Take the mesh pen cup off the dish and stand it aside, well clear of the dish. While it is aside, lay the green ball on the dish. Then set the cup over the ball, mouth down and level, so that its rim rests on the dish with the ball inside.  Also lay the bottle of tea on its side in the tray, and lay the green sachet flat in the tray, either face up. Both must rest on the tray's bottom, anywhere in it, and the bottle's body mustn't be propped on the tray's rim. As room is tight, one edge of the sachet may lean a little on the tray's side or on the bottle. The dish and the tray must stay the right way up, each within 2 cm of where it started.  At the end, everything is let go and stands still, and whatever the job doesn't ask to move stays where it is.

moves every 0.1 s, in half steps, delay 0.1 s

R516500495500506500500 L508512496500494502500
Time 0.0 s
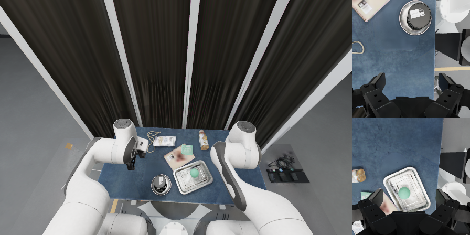C550 R569705344499600502495502400085e564623224 L445711347497600495492495400085e439623232

R530500493500510500500 L516526491498488502500
R559500485500522500500 L529548485498478504500
R583500476500530500500 L541572476496470506500
R581500474500528498500 L541574478496472504500
R587500470500530498500 L541580476496470506500
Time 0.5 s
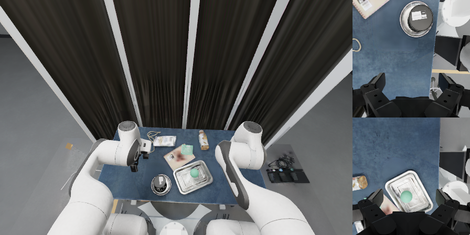C550 R576705343498600502486502401085e562623224 L449715345495600494501494400085e440622232

R587500466500532498500 L543582478496466504500
R586502462498532496500 L543582478496466504500
R588502460498534496500 L547588476496464506500
R588502460498534498500 L549592474494462506500
R576502462498530498500 L545586476496464506500
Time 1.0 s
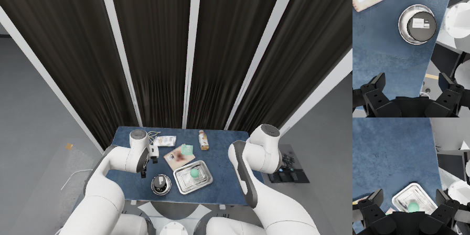C550 R592705340499600503468502405085e559623224 L456728341493599491521493403085e443621236

R565502469498524498500 L547588474494464506500
R551500474498520498500 L547588474494462506500
R539500480498516496500 L545584474494464504500
R527500485498512496500 L543578476496468504500
R518500489498508496500 L539570478496472502500
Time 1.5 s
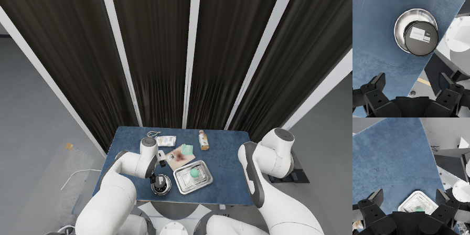C550 R602705336499600503456502410085e557624224 L464741337491599487543492410085e446618244

R512500491 L533562480496476502500
R510500494 L529554483496478502500
R510500494 L525546485496482502500
R508500494 L519538487498486500500
R506500496 L517532487498488500500
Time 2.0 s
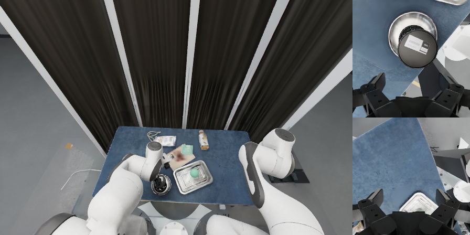C550 R603705335500600502454502411085e557624224 L468749334490598484554492416085e448616251

R504500496 L516530489498490500500
L515530487498490500500
L515530487498490500500
L515532487498490500500
L512528489498492500500
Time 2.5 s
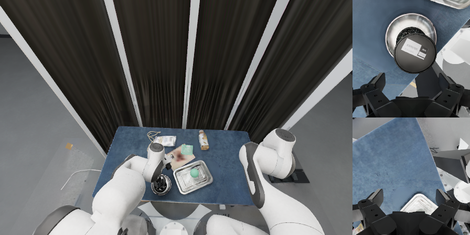C550 R604705335501600502453502412085e557624224 L470752333490598483558492419085e449616255

L510524490498494500500
L508518492
L506516494
L506514494
L506512496
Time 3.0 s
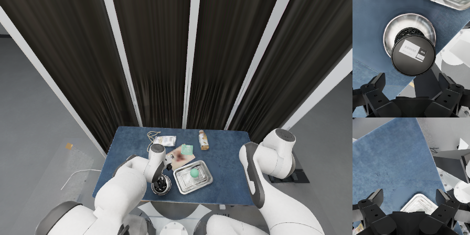C550 R604705335501600502453502412085e557624224 L471754333490598483560492420085e449616257

L504512494
L502510496
L500506496
hold
hold
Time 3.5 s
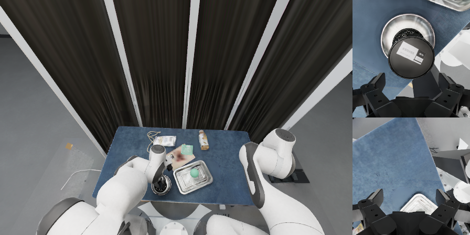C550 R604705335501600502453502412085e557624224 L472755332491598482561491421085e449615258

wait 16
L498514500
L500528500
L500548500
L502564500
L502568496
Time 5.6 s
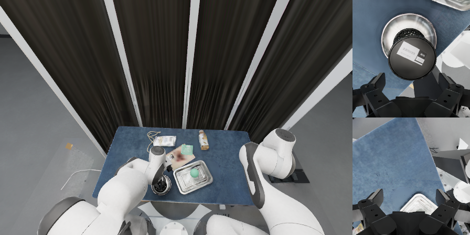C550 R604705335501600502453502412085e557624224 L471758332491598484560493421085e450615260

L500564494
L500546496
L502530500
L502518504
L502512506
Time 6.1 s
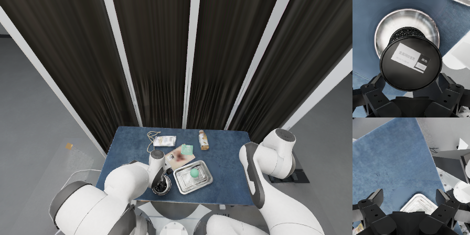C550 R604705335501600502453502412085e557624224 L471765330491598483561491421085e450615269

L502510508
L502510506
L502508506498500500460
L504506504498500500460
L504504506498500498460
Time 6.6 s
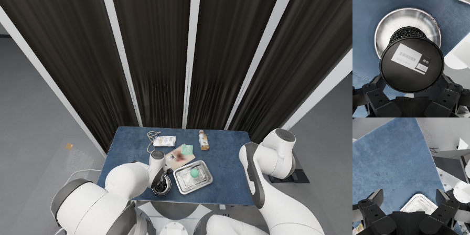C550 R604705335501600502453502412085e557624224 L471766330490598483561492421078e450615270

L504502504500500498460
L504502500498500498460
L504502500498500498460
L504502500498500498460
L504502500
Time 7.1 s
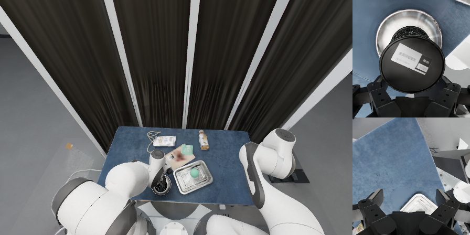C550 R604705335501600502453502412085e557624224 L471766331490598483561492421072e450615270

L504502500
L504502500
L504502498
L504486500
L502468500
L495436514
L485404527
L472406551500492498490
L463422568502482498490
L461446564500478498490
L455470564498478500490
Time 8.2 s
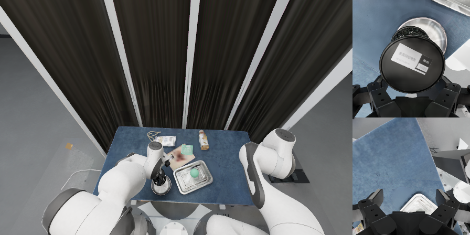C550 R604705335501600502453502412085e557624224 L468756340492598483566493425072e449615266

L453486568496478500490
L457496572494478500490
L458500580494478498490
L460502584494476498490
L460504586494476498490
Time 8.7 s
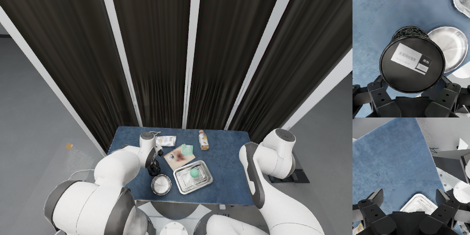C550 R604705335501600502453502412085e557624224 L459755353494598483575493435072e447615275

L462510586494474500490
L466514580494474500490
L475510561496478500490
L484520545496486500490
L489522533496494500490
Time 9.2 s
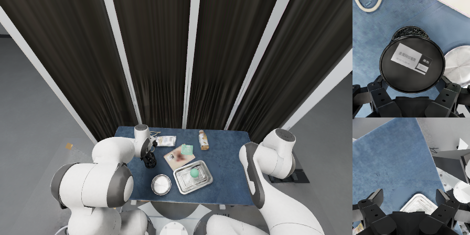C550 R604705335501600502453502412085e557624224 L451758367498598481585492447072e442618290

L493524526
L493522524
L495512522
L495510518
L497506514
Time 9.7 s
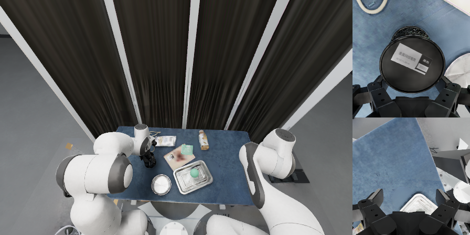C550 R604705335501600502453502412085e557624224 L450764370499598479585490449072e440620298

L499506512
L498506510
L498506510
L496504510
L496502508
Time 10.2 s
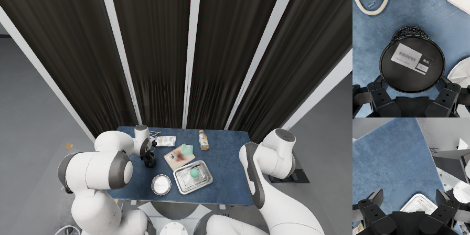C550 R604705335501600502453502412085e557624224 L450767371499598479585490449072e439621301

L498502508
L498502506
L498502506
L498502506
L498502506
L498502506
L498502506
L498502506502500500514
L498502506502500500513
L498502506502500500513
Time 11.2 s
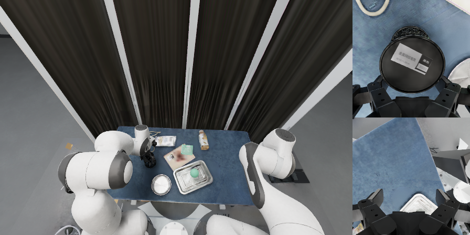C550 R604705335501600502453502412085e557624224 L450767371498598480585491449075e439621301

L498500504500500502507
L500496502
L502490504
L504490502
L504490500
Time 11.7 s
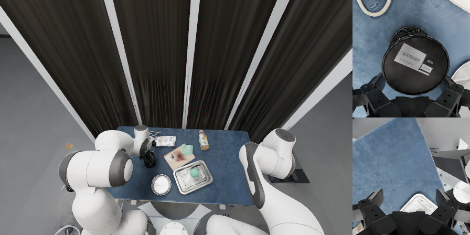C550 R604705335501600502453502412085e557624224 L449768372498598480586491449085e439622302

L500492498
L498492496
L496494494
L496476492
L496460490
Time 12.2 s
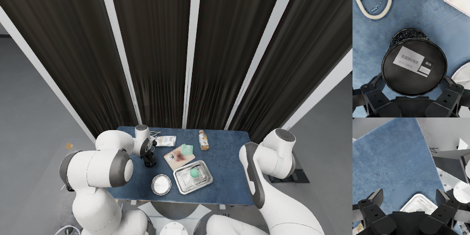C550 R604705335501600502453502412085e557624224 L450768372498598480586492449085e439622301

L495422488
L495392486
L529404483502508496500
L563428477502516494500
L575462475502518494500
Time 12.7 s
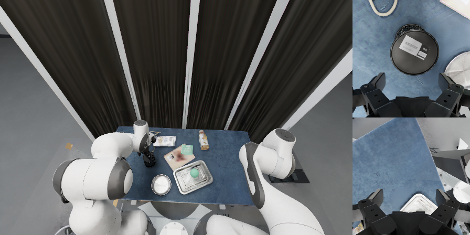C550 R604705335501600502453502412085e557624224 L449755372496598481585493449085e442618293

L589492468500520494500
L592510464500522494500
L592516464500522494500
L597518468500522494500
L599518471502522494500
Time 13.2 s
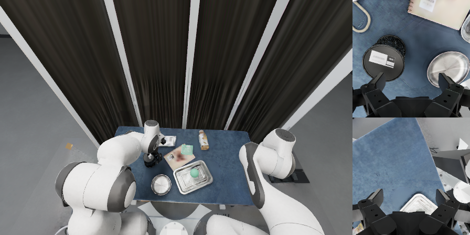C550 R604705335501600502453502412085e557624224 L465752369494598482577493437085e446617288

L599520475504522494500
L601522477504520492500
L601526477504520492500
L601528479502520492500
L601528481502520494500
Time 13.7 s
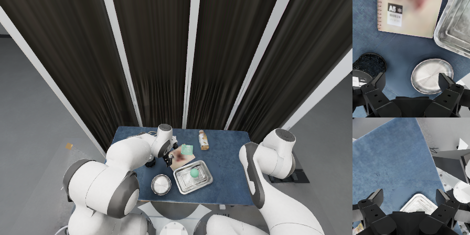C550 R604705335501600502453502412085e557624224 L483752364492599485567494426085e449617288

L603528485502520494500
L604526489502522494500
L606526491502522494500
L608526493502522494500
L608526493502522494500
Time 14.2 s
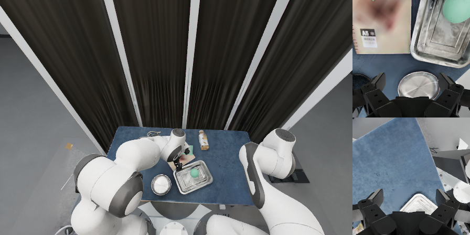C550 R604705335501600502453502412085e557624224 L500755360491599487556494417085e452619291

L608526491502522494500
L610528491502522494500
L610528491500522494500
L604526491500520494500
L594526492498518494500
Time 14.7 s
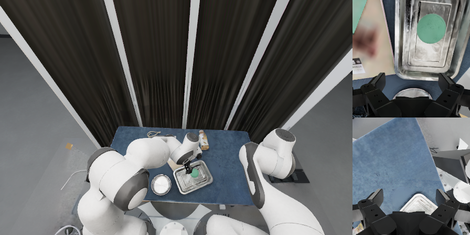C550 R604705335501600502453502412085e557624224 L516756357490599491544496410085e456621296

L580524494498514494500
L566522497498512494500
L554518498498510494500
L540516498498506496500
L536514498498506496500
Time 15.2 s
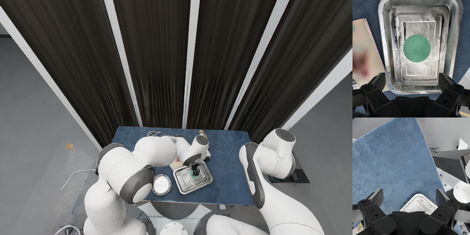C550 R604705335501600502453502412085e557624224 L529758355490599493535496406085e460624301

L534514498498504496500
L534512496498504496500
L536512496498504496500
L536514494498506496500
L534514496498506496500
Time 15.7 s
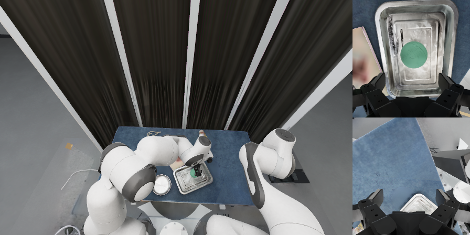C550 R604705335501600502453502412085e557624224 L533759355491599494532497405085e461625303

L526512497
L520512497
L516512499
L514510499
L514510499
L514510499
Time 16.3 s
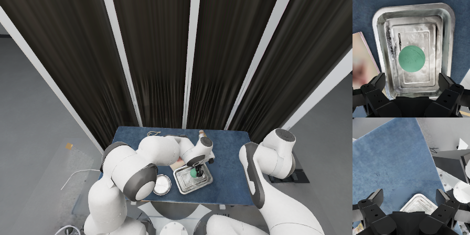C550 R604705335501600502453502412085e557624224 L535759355491599494530497405085e462626304

L510508500
L506504500
hold
hold
L498498502
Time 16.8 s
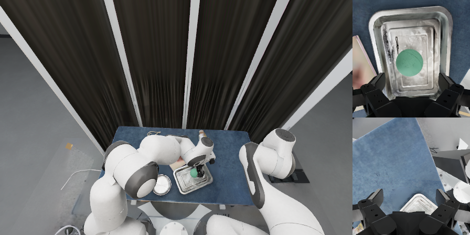C550 R604705335501600502453502412085e557624224 L537761354492599492530495405085e463627306

hold
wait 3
L498512500
L500526500
L500552502
L502574502
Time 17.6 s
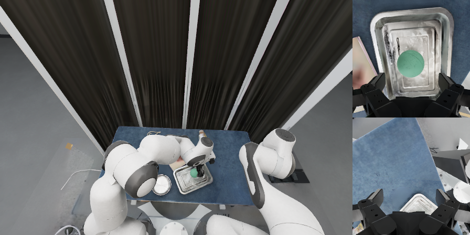C550 R604705335501600502453502412085e557624224 L537762355492599493529496404085e463628307

L500584500
L500584498
L500572496
L502560498
L504536502
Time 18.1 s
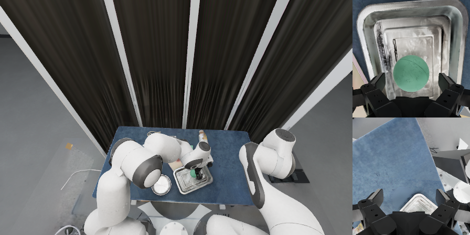C550 R604705335501600502453502412085e557624224 L536775354493599492529495405085e465633314

L504520506
L504508508
L504502510
L504502508
L502502508
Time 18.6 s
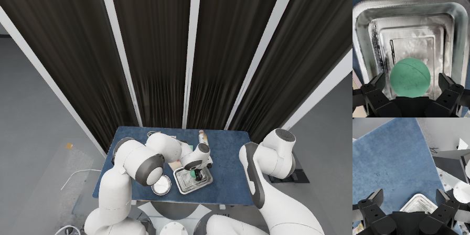C550 R604705335501600502453502412085e557624224 L536778354493599492529494405085e466635316

L502502504500498502460
L502502502500498502460
L500502500500500502460
L500502500498500502460
L498500498498500502460
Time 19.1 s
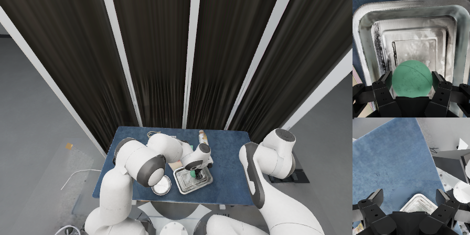C550 R604705335501600502453502412085e557624224 L537778355492599493530496405058e467635315

L498500498498500502460
L496502498498500502460
L496502498498500502460
L496500498498500502460
hold
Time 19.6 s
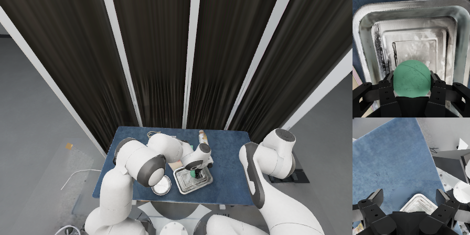C550 R604705335501600502453502412085e557624224 L537778355492599493530496405050e468636315

hold
hold
hold
L500484496
L498466496
L480434491
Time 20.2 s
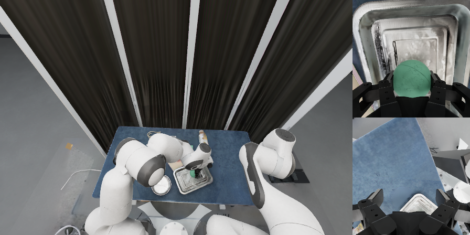C550 R604705335501600502453502412085e557624224 L536778355491599492530495405050e467635315

L459404486
L431408479502494498490
L403424472504488498490
L386448465504484500490
L378470458504484500490
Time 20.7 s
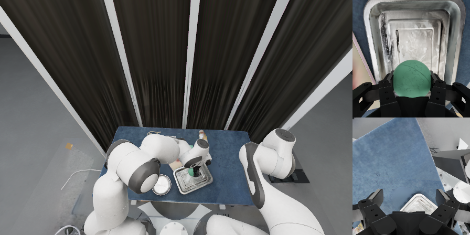C550 R604705335501600502453502412085e557624224 L531768353492599490535493407050e463629308

L382480457506484498490
L388486459508486496490
L390488461508486496490
L388486463510486498490
L388486467510486498490
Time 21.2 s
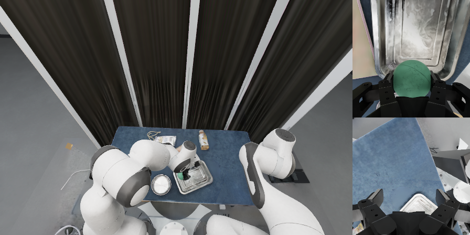C550 R604705335501600502453502412085e557624224 L512767347492599487545492411050e457622297

L388486467512486497490
L386486469512486497490
L387488471512486497490
L385494471512484497490
L389498475512484497490
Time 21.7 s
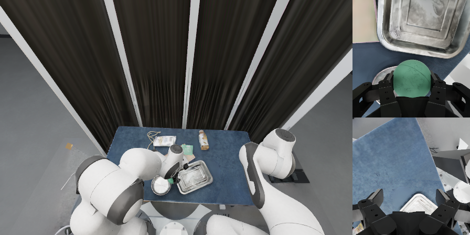C550 R603705335501600502453502412085e557624224 L495767341493599486554491416050e453618287

L405500478512486497490
L421512486512490499490
L440520491512496499490
L452526494510498500490
L460528496508502500490
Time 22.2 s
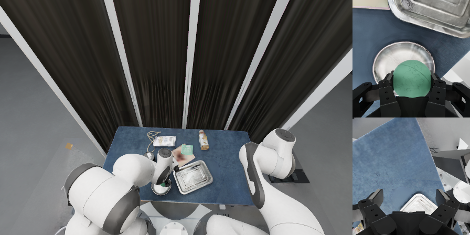C550 R603705335500600502453502412085e557624224 L483769337494599487560493420050e451616281

L468524499508502500490
L476524501508502498490
L480524503508500498490
L482524503506500498490
L482526503506498500490
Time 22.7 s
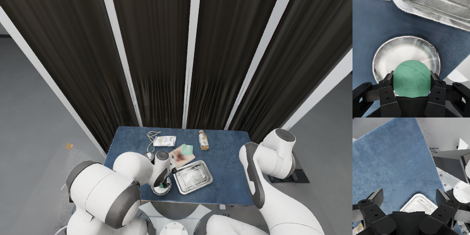C550 R603705335500600502453502412085e557624224 L480772336494599488559493420050e451617285

L484526503506498500490
L488524503506498498490
L490518502506498498490
L490510504506498498490
L490506506508498498490
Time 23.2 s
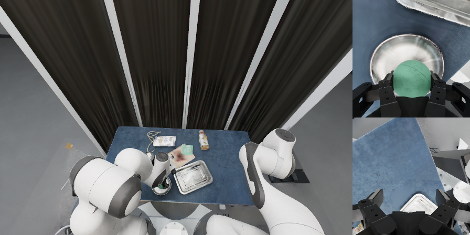C550 R603705335500600502453502412085e557624224 L479776335494599487559493420050e451618289

L490502506508498498490
L490502506508498498490
L490502502
L492502498
L494502496
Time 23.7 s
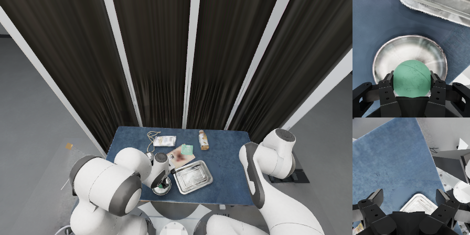C550 R603705335500600502453502412085e557624224 L478776337495599490560495420050e450618290

L498500498
hold
hold
hold
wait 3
L500498500500500500536
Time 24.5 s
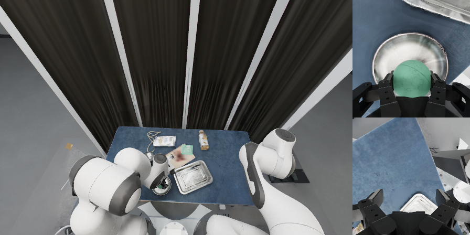C550 R603705335500600502453502412085e557624224 L478777336495599490560495420050e450618290

L500498500500500500536
L500498500500500500536
L500498500500500500528
L500498500500500500519
L500498500500500500511
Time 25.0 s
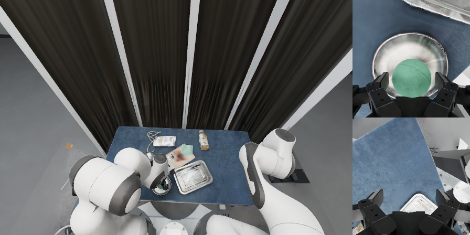C550 R603705335500600502453502412085e557624224 L478777336495599490560495420079e450618290

hold
hold
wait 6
L500480498
L500460498
L500418498
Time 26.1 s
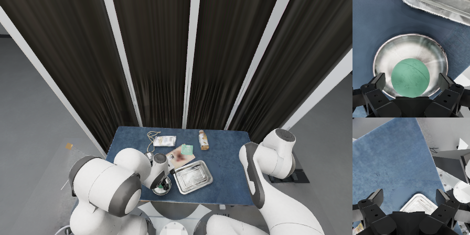C550 R603705335500600502453502412085e557624224 L478776336496599490561495421085e450618287

L496382498
L481376521500498504500
L466382544500492504500
L451420564498486502500
L441456575494480500500
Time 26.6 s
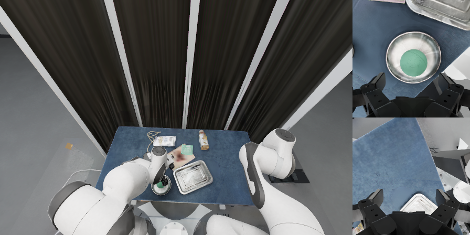C550 R603705335500600502453502412085e557624224 L476759340495599490563496423085e450615268

L436488581492478500500
L449504562490486502500
L453512564488486503500
L455514570486484503500
L448512580486480503500
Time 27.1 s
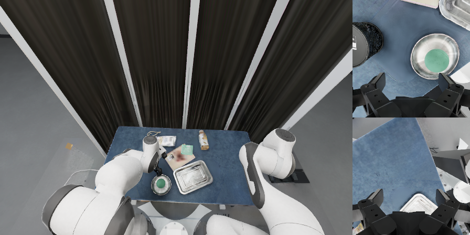C550 R603705335500600502453502412085e557624224 L466754351496599489572495431085e448615270

L457512570488482503500
L455514570488482503500
L459516564490482502500
L461514562490484502500
L463514556490486504500
